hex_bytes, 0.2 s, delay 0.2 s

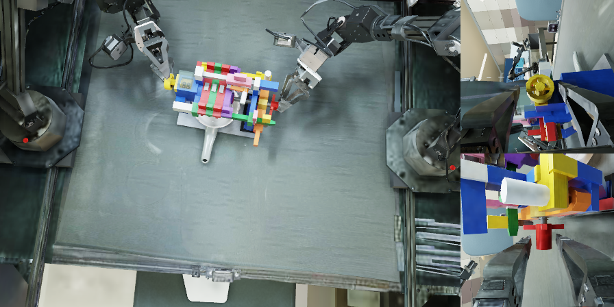R 119 938 336, -63 47 -62, 10 84 53, 32. L -137 903 383, 34 2 -94, 2 100 3, 50. Camera 1031, 0 97 23, 100 0 0

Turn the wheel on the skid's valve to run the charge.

8008008008008008007E2800800800800800800382
